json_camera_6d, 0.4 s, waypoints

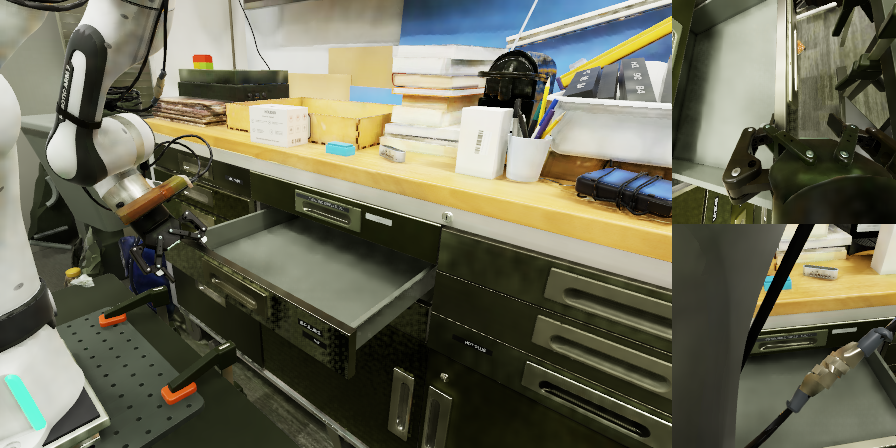R -300 93 817, 60 79 16, -62 58 -52, 88. Camera 535, 1 -93 -38
{"arm": {"position": [-0.300, 0.093, 0.817], "rotation": [0.502, -0.217, -0.837, -0.624, 0.579, -0.524], "gripper": 0.088}}

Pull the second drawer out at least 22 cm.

{"arm": {"position": [-0.270, 0.053, 0.837], "rotation": [0.498, -0.217, -0.840, -0.620, 0.588, -0.520], "gripper": 0.088}}
